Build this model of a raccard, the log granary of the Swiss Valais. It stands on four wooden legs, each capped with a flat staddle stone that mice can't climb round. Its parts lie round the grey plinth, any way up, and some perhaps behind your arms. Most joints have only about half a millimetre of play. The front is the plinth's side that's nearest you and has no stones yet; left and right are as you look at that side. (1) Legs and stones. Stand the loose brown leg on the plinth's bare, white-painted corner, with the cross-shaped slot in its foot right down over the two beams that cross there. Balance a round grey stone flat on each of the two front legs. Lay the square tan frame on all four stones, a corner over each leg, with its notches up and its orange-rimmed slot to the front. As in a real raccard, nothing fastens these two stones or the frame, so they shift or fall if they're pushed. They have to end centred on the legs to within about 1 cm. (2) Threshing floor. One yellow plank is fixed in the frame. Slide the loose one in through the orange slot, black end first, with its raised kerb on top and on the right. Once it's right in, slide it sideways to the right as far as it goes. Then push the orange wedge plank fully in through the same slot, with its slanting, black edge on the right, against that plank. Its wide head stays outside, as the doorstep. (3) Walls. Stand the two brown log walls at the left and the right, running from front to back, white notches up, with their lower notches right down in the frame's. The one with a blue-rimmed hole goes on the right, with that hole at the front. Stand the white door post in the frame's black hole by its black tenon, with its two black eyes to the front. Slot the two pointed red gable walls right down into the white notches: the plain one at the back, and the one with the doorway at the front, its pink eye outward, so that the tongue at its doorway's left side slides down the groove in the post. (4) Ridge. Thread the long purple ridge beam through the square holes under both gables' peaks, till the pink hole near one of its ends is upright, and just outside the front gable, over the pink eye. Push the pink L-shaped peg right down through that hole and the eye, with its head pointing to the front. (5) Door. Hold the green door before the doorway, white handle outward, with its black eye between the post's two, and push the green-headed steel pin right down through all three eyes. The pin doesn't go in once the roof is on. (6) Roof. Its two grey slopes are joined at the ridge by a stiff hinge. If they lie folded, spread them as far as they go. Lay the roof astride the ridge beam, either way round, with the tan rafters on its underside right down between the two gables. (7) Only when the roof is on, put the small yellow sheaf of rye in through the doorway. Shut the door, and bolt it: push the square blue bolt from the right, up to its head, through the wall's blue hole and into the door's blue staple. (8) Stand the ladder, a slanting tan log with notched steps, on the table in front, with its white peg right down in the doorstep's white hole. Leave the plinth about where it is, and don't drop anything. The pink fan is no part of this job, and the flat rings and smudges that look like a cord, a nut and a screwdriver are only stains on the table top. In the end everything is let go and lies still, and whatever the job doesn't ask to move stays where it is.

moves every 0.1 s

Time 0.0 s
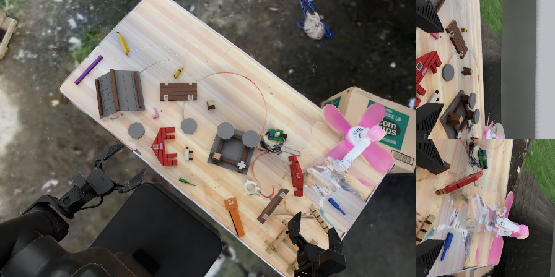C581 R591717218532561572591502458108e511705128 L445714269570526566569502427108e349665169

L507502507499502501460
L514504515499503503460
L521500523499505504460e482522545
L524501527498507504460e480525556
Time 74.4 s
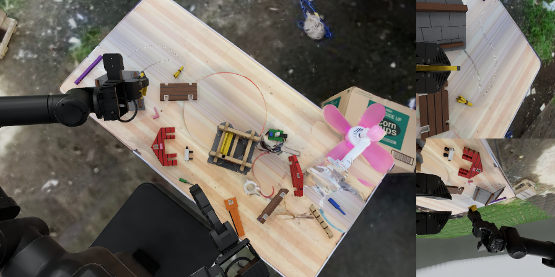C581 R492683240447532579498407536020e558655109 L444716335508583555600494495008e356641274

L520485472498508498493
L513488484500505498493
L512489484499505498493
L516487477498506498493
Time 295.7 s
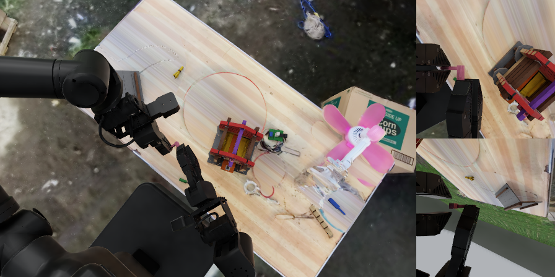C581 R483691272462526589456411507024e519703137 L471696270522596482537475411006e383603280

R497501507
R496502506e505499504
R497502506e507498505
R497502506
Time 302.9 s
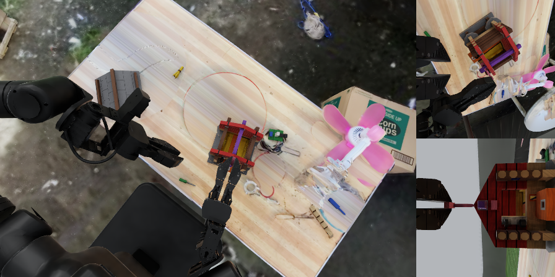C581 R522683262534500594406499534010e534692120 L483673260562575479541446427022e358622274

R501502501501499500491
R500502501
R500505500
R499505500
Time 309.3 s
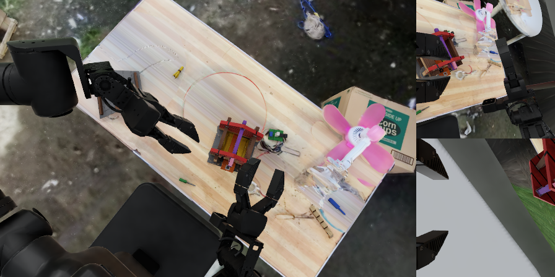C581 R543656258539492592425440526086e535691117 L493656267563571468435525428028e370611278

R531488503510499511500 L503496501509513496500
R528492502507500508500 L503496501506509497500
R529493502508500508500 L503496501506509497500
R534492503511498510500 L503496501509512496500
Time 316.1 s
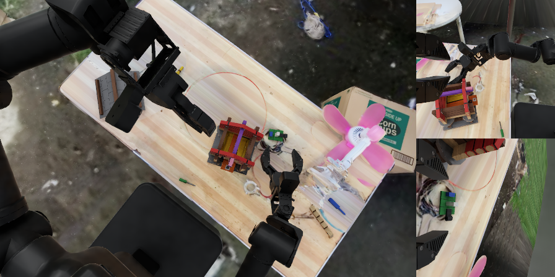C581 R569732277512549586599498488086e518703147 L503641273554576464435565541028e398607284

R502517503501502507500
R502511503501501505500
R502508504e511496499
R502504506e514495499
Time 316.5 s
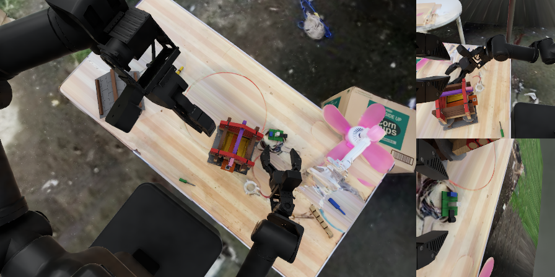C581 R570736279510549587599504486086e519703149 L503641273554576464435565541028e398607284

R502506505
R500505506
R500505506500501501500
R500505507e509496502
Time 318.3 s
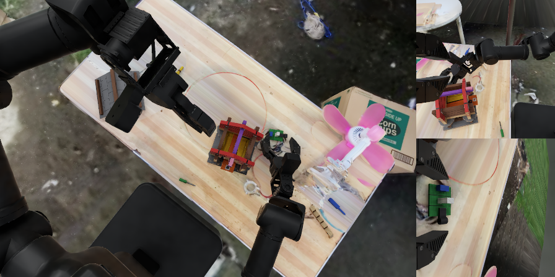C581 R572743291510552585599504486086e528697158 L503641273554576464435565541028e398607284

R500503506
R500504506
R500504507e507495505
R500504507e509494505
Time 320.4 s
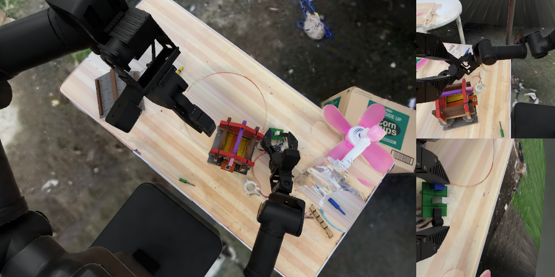C581 R571741294509551586599504487072e531695160 L503641273554576464435565541028e398607284

R498466496497495498490
R500463499498495498490
R497463500497492498490
R496463498495490497490
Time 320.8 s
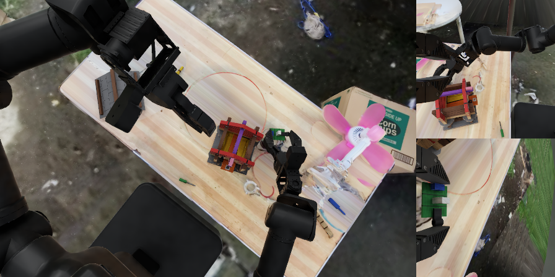C581 R569730292503555583600502495072e536692159 L503641273554576464435565541028e398607284

R498457499496490496490
R499472500498495497490
R499474499497494497490
R494471497494490497490
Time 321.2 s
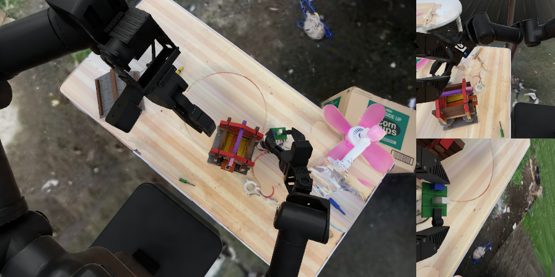C581 R567720291495561579600499507072e544686161 L503641273554576464435565541028e398607284

R499460499495490496490
R496461498495489496490
R495462497494488495490
R497467498495490496490
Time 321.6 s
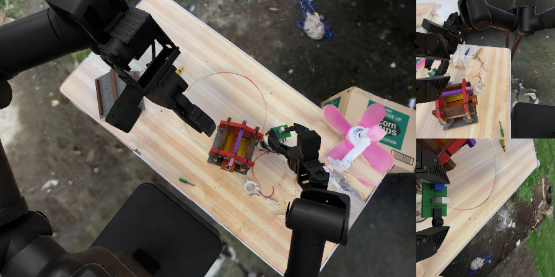C581 R564704289484568571597495526072e553672165 L503641273554576464435565541028e398607284

R495468496494490496490
R492468492493489495490
R495469496495491495490
R491472493495490496490
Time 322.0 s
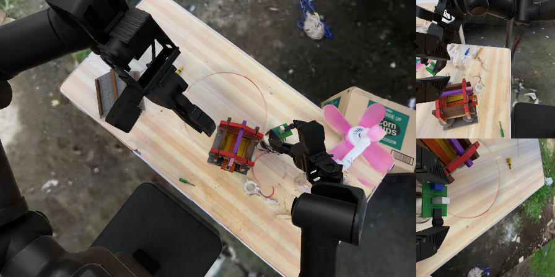C581 R559693287477575562591494541072e559660169 L503641273554576464435565541028e398607284

R485473489493488496490
R490476492495491496490
R485481490495491496490
R477486484493489496490
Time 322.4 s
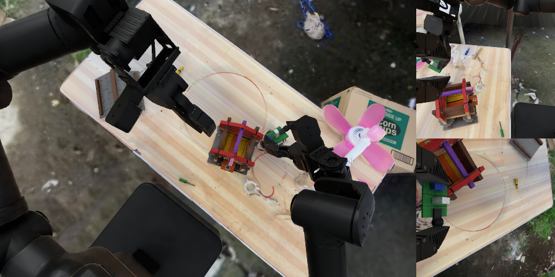C581 R554686282472581552585495553072e561651171 L503641273554576464435565541028e398607284

R480487488495490496490
R480492487495491496490
R474496483493489496490
R474496484494489496490
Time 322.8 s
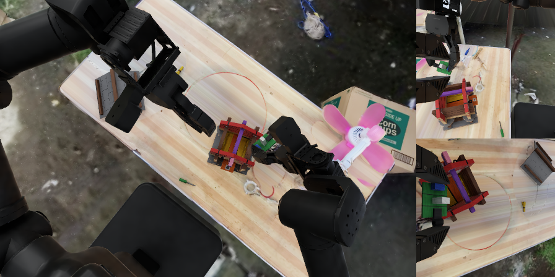C581 R543683276469587539575497566072e562644172 L503641273554576464435565541028e398607284

R476494485495491496490 L503504498
R473492483495490496490 L506508496
R471491483495489496490 L507511495
R473486485495491497490 L510517492
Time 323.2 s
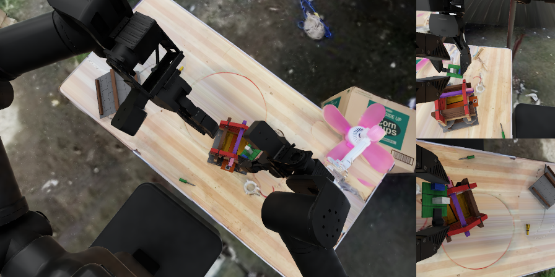C581 R530681268468591526563500578072e562638174 L505644272554576465436565540028e399607284

R477482487495492497490 L512520490
R482482490497493497490 L511519490
R488486493498496498490 L509517491
R491489494498497499490 L508515492
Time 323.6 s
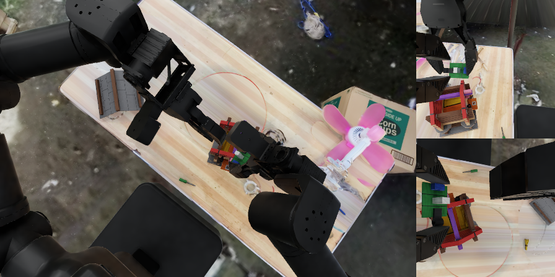C581 R524675264469593519556502583072e561632176 L510650269554576464436565540028e402608285

R493491496 L507513493
R495493497499498499490 L506511494
R496495497 L504509495
R498496499 L504508496
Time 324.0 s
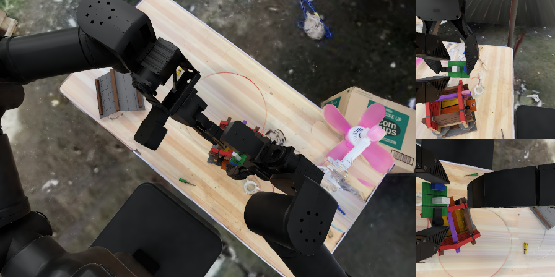C581 R522673263470594517554502584072e561629177 L512653268554576464436565540028e403609285

R499498499 L504507496
L504508496
Re501493497 L504508496
Re501492497 L503507496
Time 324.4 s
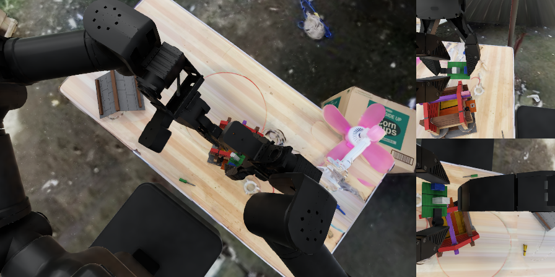C581 R521673263469594517554503584072e561629177 L513655267554576464436565540028e404609285

R502497500 L501504497
R501498500 L501503498
L501502499
L500502499
L500502499
L500502499
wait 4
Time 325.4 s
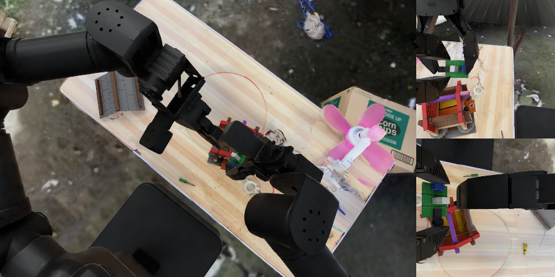C581 R521672263470594517554502584072e561627177 L514656266554576464435565540028e405609285

hold
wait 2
L506508497500501502500
L512514494
L508511496500500502500
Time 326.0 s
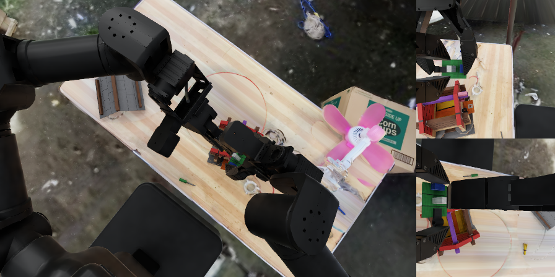C581 R521672263470594517554502584072e561627177 L516659265552577464435564541028e408610285

L506509497
L507510497
L507511495501500501500
L505509496
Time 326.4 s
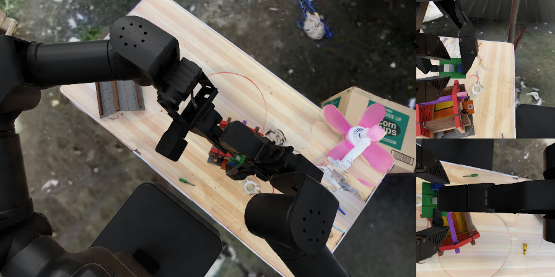C581 R521672263470594517554502584072e561627177 L519664263551578465434562541028e411610285

L504506496
L503506497
L503506497
L503506497
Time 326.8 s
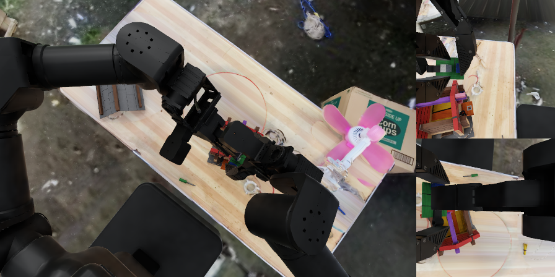C581 R521672263470594517554502584072e561627177 L521666262551578465433562541028e412611285

L504506497
L503504498
hold
hold
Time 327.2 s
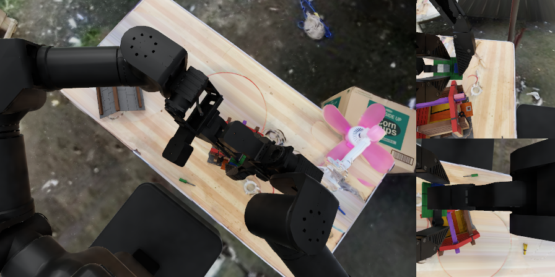C581 R521672263470594517554502584072e561627177 L521668261551578465433562541028e413611285

L500499500500500500472
L500499500500500500472
L500500501500500500482
L500499500500500500487
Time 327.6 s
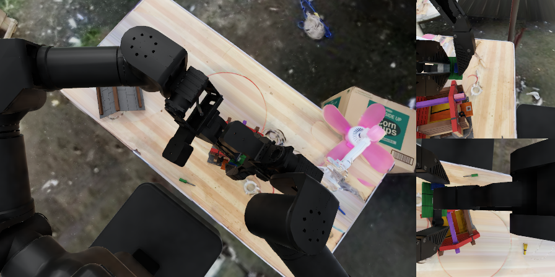C581 R522672263470594517554502584072e561627177 L521668261551578465433562541014e413611285

L500499500500500500487
L500499500500500500487
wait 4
R500500500500500500524
R500500500500500500524
R500500500500500500521
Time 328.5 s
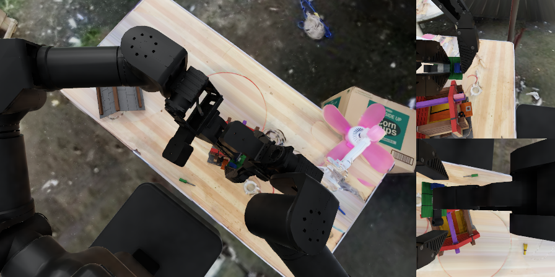C581 R521672263470594517554502584089e561627177 L521668261551578464433562541014e413611285

R501500500500500500510
hold
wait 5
R498498501
R497495502
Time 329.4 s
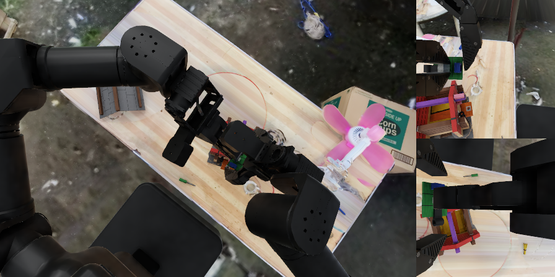C581 R521672263470594517554502584095e561627177 L521667261551578465433562541014e413611285

R493489505
R490485507
R488482508
R487482508
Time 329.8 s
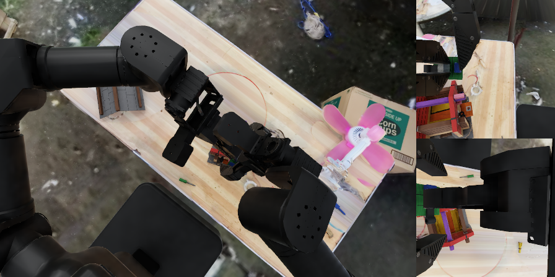C581 R518667265470594517554502584095e558624180 L521667261551578465433562541014e413611285

R492489505
R496496502
R499500500
hold
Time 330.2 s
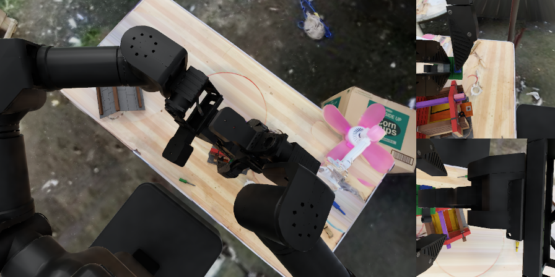C581 R517664266470594517554502584095e557622182 L521667261551578465433562541014e412612285

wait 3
R498500500 L494503507498499501490
R498499500 L488506513496497501490
R498497501 L481511522492494502490
R498496502 L477513524490493503490
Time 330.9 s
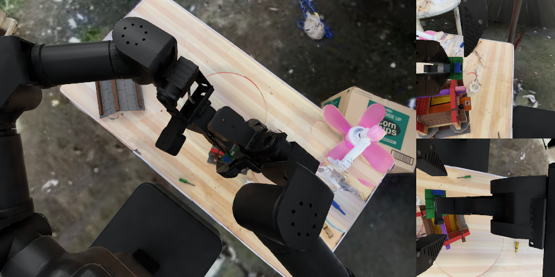C581 R516663267470594517554502584095e557621183 L516669267551576461431564534014e408614286

R498497502 L482512521492494503490
R497496502 L482512520491494503490
R497495502e498490500 L479512522489492504490
R497495502e498489499 L481513522491492504490
